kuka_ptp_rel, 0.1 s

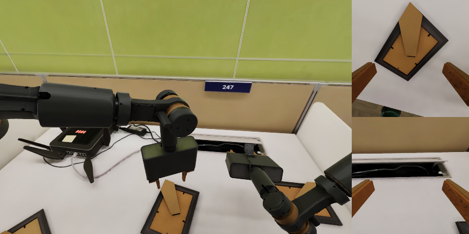R joints 13 73 134 106 5 -89 -43, 659 -250 126, 89 -14 -43, -16 -99 0, 72. L joints -50 106 28 -66 -129 72 -86, 536 14 146, 1 1 -100, 29 -96 0, 72. Base. Camera 227 -3 597, 82 0 -57, -1 -100 -1

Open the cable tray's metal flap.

SET_base({forward 5.0, left -0.9, turn_left 0.11})
